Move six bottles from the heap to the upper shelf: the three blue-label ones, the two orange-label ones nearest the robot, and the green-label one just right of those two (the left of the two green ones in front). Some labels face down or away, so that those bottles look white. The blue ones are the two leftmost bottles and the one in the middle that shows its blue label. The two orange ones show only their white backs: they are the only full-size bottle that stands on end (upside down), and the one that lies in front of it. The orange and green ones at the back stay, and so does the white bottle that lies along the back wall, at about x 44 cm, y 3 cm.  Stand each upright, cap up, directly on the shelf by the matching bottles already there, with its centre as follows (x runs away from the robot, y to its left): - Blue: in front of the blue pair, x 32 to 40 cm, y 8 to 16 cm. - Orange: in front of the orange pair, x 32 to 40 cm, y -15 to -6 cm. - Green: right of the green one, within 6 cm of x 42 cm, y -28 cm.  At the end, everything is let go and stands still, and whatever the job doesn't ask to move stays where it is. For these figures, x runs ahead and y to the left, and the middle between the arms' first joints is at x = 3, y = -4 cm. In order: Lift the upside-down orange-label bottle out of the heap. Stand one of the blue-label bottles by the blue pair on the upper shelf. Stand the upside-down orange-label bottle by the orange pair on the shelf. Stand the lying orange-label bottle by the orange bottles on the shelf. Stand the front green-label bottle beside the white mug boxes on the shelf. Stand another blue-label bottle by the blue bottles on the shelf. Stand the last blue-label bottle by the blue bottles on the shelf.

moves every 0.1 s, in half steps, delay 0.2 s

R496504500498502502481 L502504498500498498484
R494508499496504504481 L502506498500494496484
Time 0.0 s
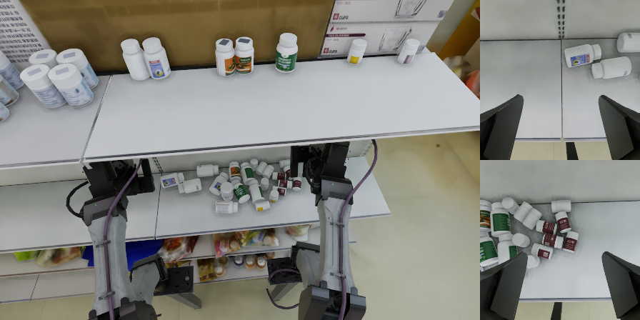C555 R552672368493554584600501508087 L417674356494557582600500508087

R484520500491510507488 L504516496499486490490
R476532499484516512500 L509522495500480484500
R466544498478526518500 L513528495499472478500
R464554494471534521500 L514526498501464472500
R459560489465542522500 L514524502501458470500
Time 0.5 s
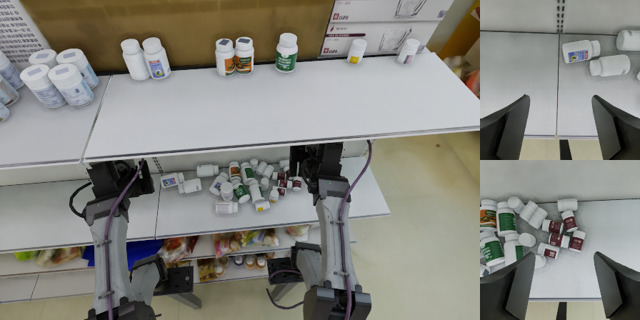C555 R548674368492556582600505507069 L418678355493560579599495513072

R459562485463546522500 L513524506502452468500
R457556485463550522500 L515520512502450466500
R457544487465552522500 L514520514500448466500
R453534490467554520500 L514522518498448466500
R448526494469554521500 L516524518496448465500
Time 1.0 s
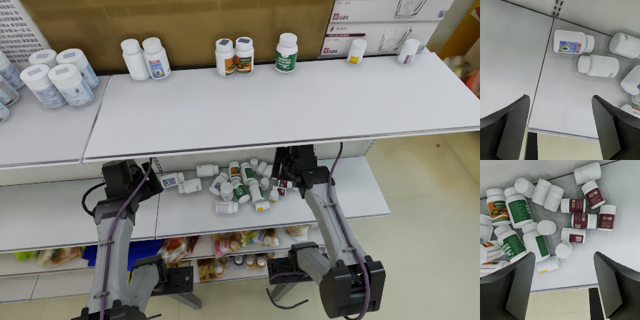C555 R536686367496573569598517488069 L423684354488566574591478534072

R443528491470554519500 L518526518494446465500
R439532489470554517500 L520524518494446465500
R435534486468556516500 L522518519494446467500
R435534484468556514500 L524514517494446467500
R435530484468556512500 L526512519492446467500
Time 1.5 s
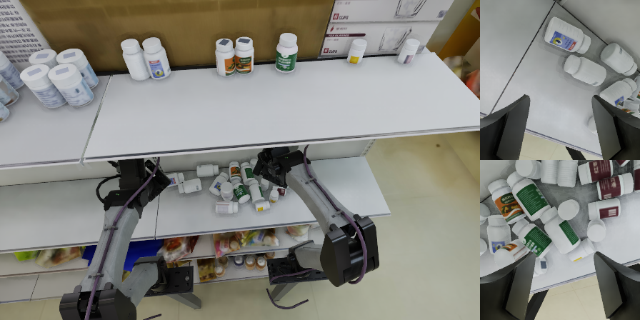C555 R521693366501585552589523460069 L428691357483574565573464559072

R435528484468554512500 L526508519492446467500
R437524485467554510500 L528508521492446469500
R440520483464552512500 L530508520492446469500
R438512479460550513500 L530510518490446469500
R438506477458548513500 L530510518490446469500
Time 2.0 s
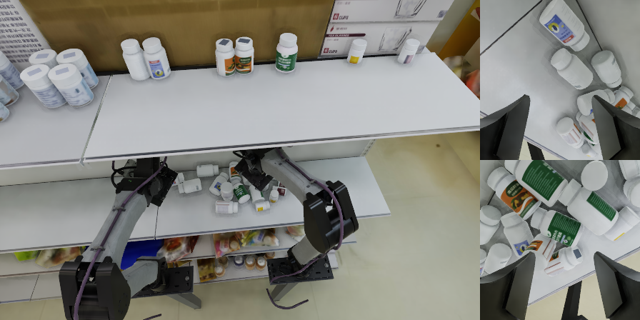C555 R505700367504594535571522433069 L435696361482582554545458578072

R441500475456546513500 L530512516488446468500
R443498473454544513500 L532512516488448468500
R453498470454540511500 L532516516488448468500
R459498469457536509500 L536518516486450466500
R474510467461530506500 L537526514486454468500
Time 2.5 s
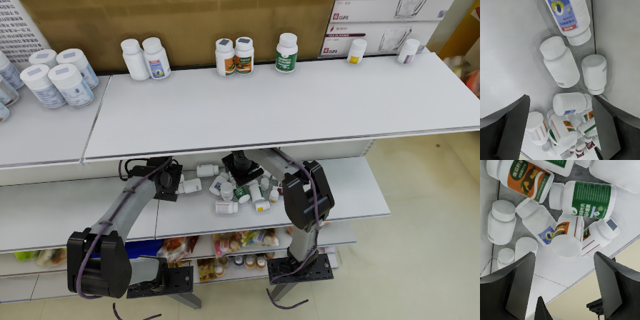C555 R490700369498599517549516414068 L441700366484589544512458590072

R482518464466522502500 L533528514487458470500
R494520465472514499500 L523520509491470477500
R500518470478510497500 L517516510494480483500
R503514472482506496500 L513516512497488488500
R505514472485504494500 L509518513497492492500
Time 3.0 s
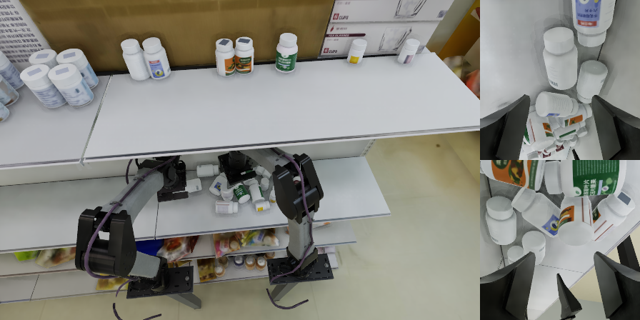C555 R484701369493600504535506407068 L446706368490594534483465592072

R507516473485502494500 L507518513499494494500
R507520475485502492500 L505520511499494494500
R509520475485502492500 L505516507498496496500
R509520475487502492500 L504520502496496496500
R509518475487502492500 L502526500496498498500
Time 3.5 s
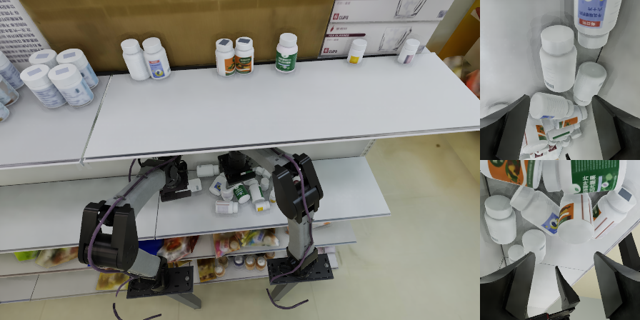C555 R484701369492600504534506406068 L447709371491594534480465592072

R509518475487502492500 L502526498494498497500
R509518475487500492500 L502524496494498497500
R509518475487500492500 L500516496
R509518475487500492500 L501514494
R509518475487500492500 L501514492
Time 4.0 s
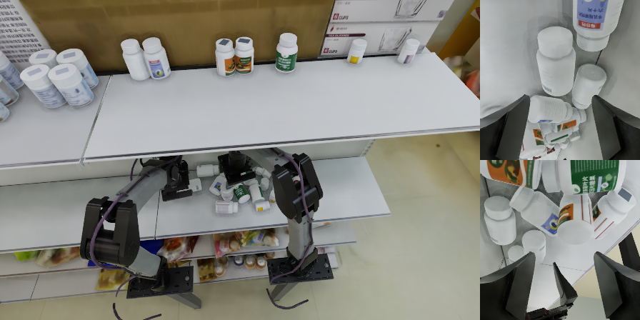C555 R484702369492600503534506406068 L447711372492594534479465591072

R509518475487500492500 L501514492
R509516475487500492500 L499514490494498497500
R509512477489500495500 L499514490494498497500
R508506481491502495500 L499514490494498499500
R508504485492502497500 L499514492494498499500
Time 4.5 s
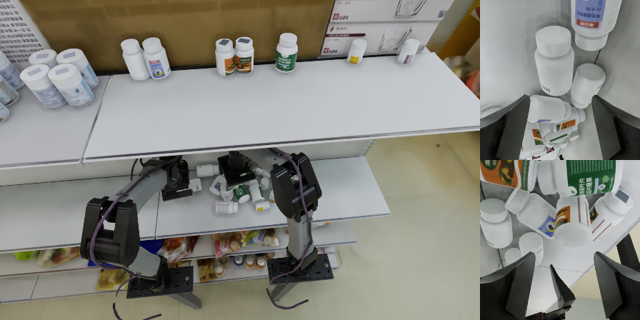C555 R484703368494600501534503406068 L448711372492594534479465591072

R508502487494502497500 L499512492494498499500
R508502487494500497500 L499512492494498499500
R505502489494500497500 L499512492494498499500
R505500489 L499512492
R505500489 L499512492494498499500
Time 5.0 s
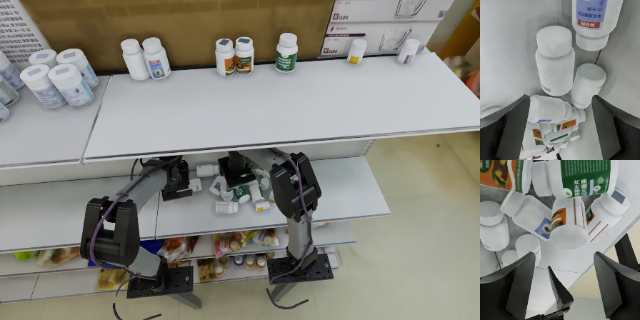C555 R484704367494600500534502406068 L448711372492594534479465591072

R505500489 L499512492
R505500489 L499508492
R505500489 L499506492
R505500491 L499506492
R505500493 L499506492
R503500494 L499506492
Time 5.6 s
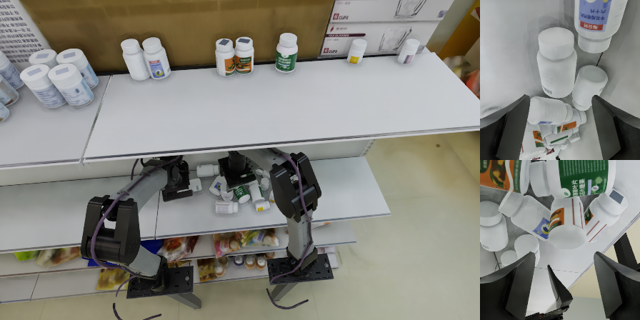C555 R485704367495600499534501406068 L448712372492594533478466591072

L499506494
L501504494
L500502496
L500502496
L500502496
L500502496
L500502496
L500502496
L500502496
L500502496
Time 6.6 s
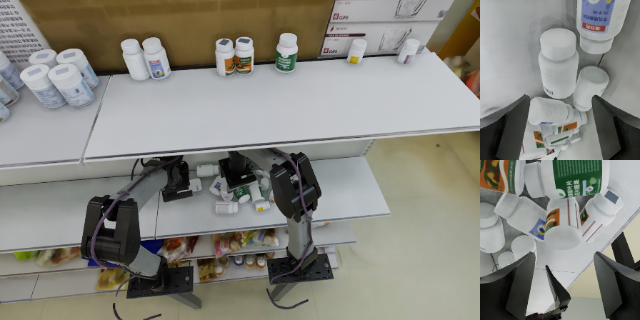C555 R485704366496600497534499406068 L448712372492594533478466592072

L500502496
L500502496
R495508509504500502500 L499506506502502498500
R490518517505500505500 L500510516506502499500
R488534519507500505500 L499526522508504499500
R483548526509500507500 L496536532510504499500
R483554526509502507500 L496540534510504499500
R483552528509502507500 L494538534510504499500
R483540526511500507500 L496530532510504501500
R483530526511500507500 L495526530510504501500
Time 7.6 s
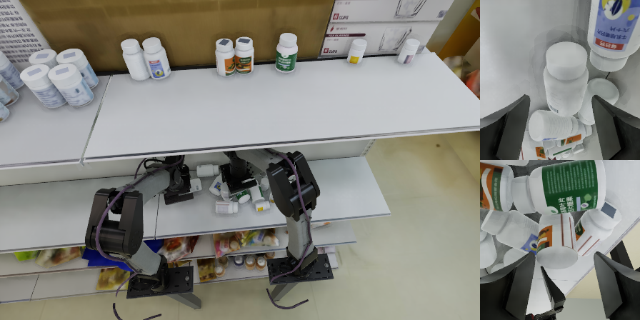C555 R486712364497600495534496406068 L447720372493595531477468592072

R485522522509500505500 L497520526510504501500
R486516520507500505500 L495518522508504501500
R488510521507500505500 L496510518506504501500
R488508521507500505500 L494510513504504502500
R488506521507500505460 L495510509504504502480
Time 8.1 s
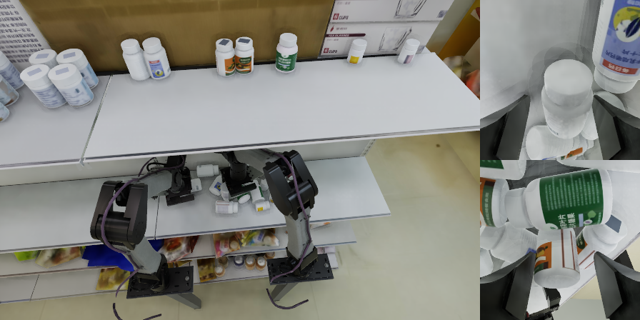C555 R486717364497600495534496406068 L447726375493595532477467592072

R488506521507500505460 L495510507504504502480
R489506521507500505460 L495508507504504502488
R490504519507500505460 L495504507
R490504519507500505460 L493504507
R490504519507500505460 L493504507
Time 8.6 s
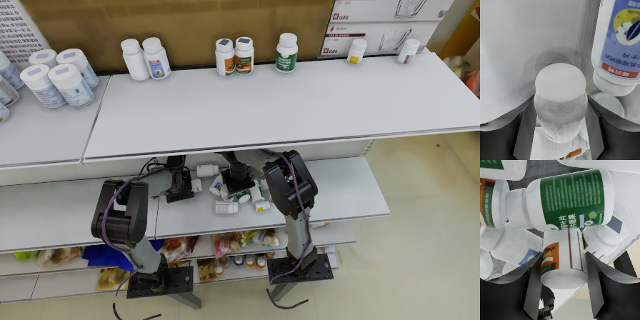C555 R486717364497600495534496406046 L447726375494594532477467592052

R490504519507500505490 L493504507502504504460
R490504519507500505490 L493504507502504504460
R490504519507500505490 L493504505502504504460
R492504517508500503490 L493504505502504504460
R494504513 L493502505502504504460
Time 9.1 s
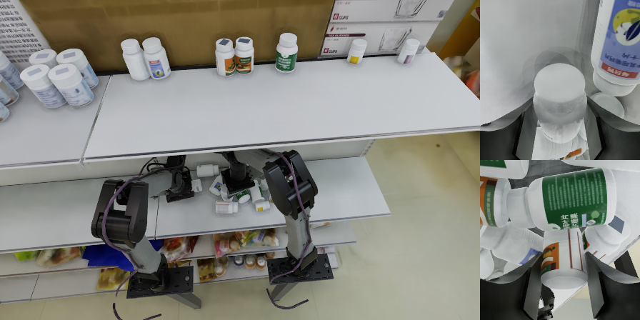C555 R485717364496600496534497406046 L447726375494594532477467592049

R497496510 L493502505
R497488508 L493502505
R499466506502500500490 L494496501
R500442504 L495490495498502504490
R506408501502500498490 L494472479493500505490
R513380493504500496490 L496452465489498505490
R539386472509498489490 L495428457493500507490
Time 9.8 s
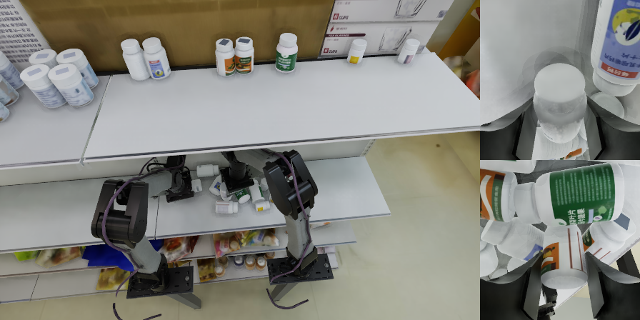C555 R484715366495600497534499406046 L447726375494594532477467592049

R566400451516498482490 L496406465501502506490
R586412440521496474490 L497392477511502507490
R575440448515498476490 L499414490511502507490
R583458463515498474490 L492418481515506510490
R592470472517500472490 L485416470518508514490
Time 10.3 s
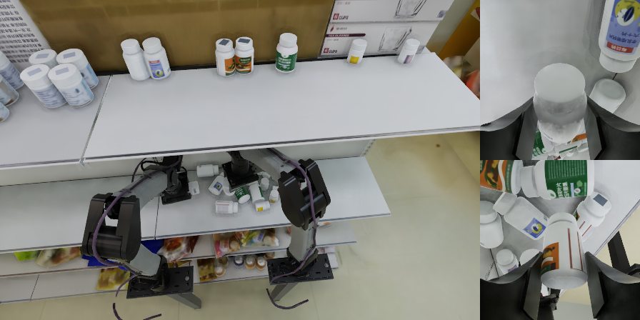C555 R489700362499600505536505407046 L446717368493595529478470593049

R608470470522498468490 L480402461526512517490
R589462480521498474490 L482422466522510517490
R592460491521496474490 L477436457518512520490
R601464498520496470490 L473444453518514522490
R619468498520498466490 L472434446521516525490
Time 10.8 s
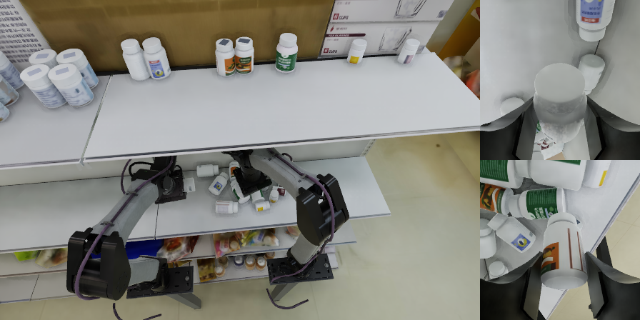C555 R501697356510598514537509408046 L445702363490591541483458589049

R601466500517498472490 L477440459520514520490
R600464502515496472490 L477440459520514522490
R604466504514496469490 L474444451519514524490
R618466504514496465490 L469434442523516525490
R599468499514496469490 L473442453522512521490
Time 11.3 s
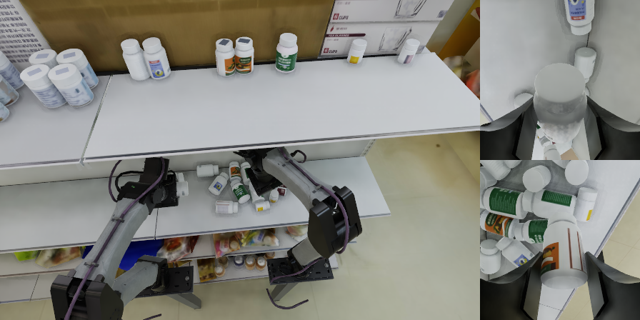C555 R515694357522595523538513408046 L441692355486585551494447585049

R598466501514496469490 L473444455520512522490
R602470504514496467490 L472442450517512524490
R616470509514498465490 L468430446523512527490
R593468511516496470490 L473432457524510523490
R589470516518494468490 L474418461525510523490
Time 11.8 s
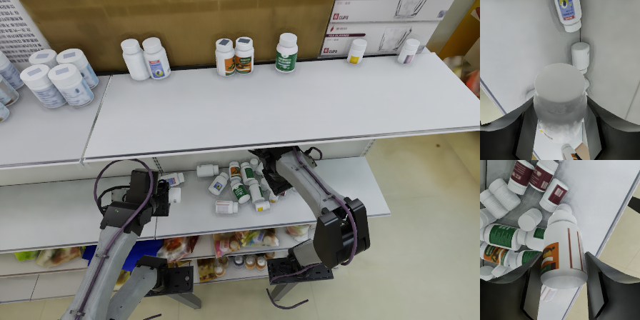C555 R532693357535590526539511409046 L438683345483577562506438579049

R592474519520494466490 L474408463527512523490
R608476521520496464490 L475396457529514526490
R590472521520496468490 L478410463528510521490
R588474524520496466490 L478410463525510523490
R592480527523496462490 L476410461525510523490
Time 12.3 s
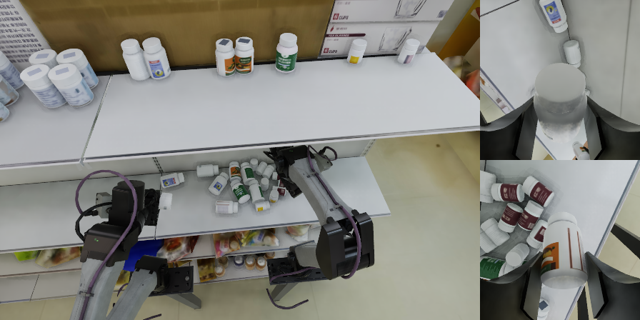C555 R547694357547584528541507409046 L435670336480566572519430569049

R606486524523498458490 L477394457531512526490
R588478524522498464490 L480406465530510522490
R585476532525498463490 L480408465528508521490
R588480537527500461490 L480406463527508523490
R601490532525504459490 L479390457531510524490
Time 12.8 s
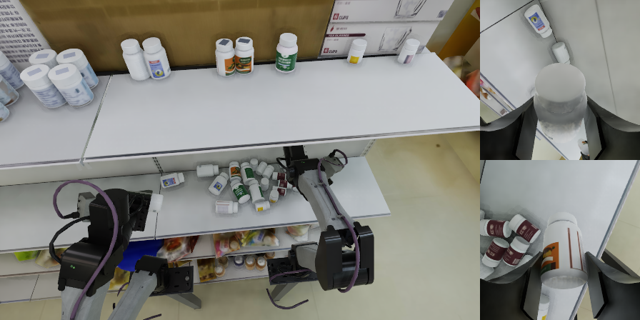C555 R561699358558575532544504411046 L433658330479557580531427560049

R585478532525504463490 L482404464528506519490
R578470537526502463490 L484406464528506521490
R578470539528502463490 L489404460528510521490
R589478535529506461490 L499388458531518524490
R575468531526506465490 L502404466528516519490
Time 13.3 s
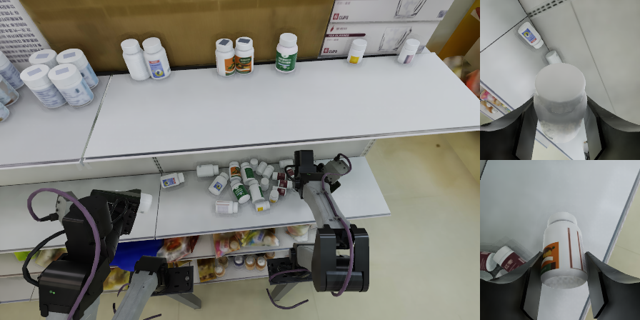C555 R573706360568564536546501411046 L429645324475547585541426553049

R570464534526506467490 L497410471524512521490
R568468536526506467490 L499410474522512523490
R575480529524508465490 L499394472525512523490
R564474524522508470490 L501410476524510519490
R559464525524508471490 L501410476524510521490
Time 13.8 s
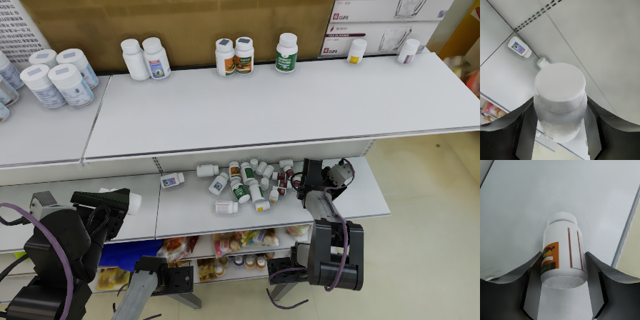C555 R583711361575553539546500411046 L429629318478534591554426540049

R559456529526508469490 L503406476524512523490
R562468521524508469490 L505390476527512525490
R554466516521508472490 L504410480526510521490
R550458516523508475490 L506410483525510523490
R548452520525508475490 L508404483525512525490
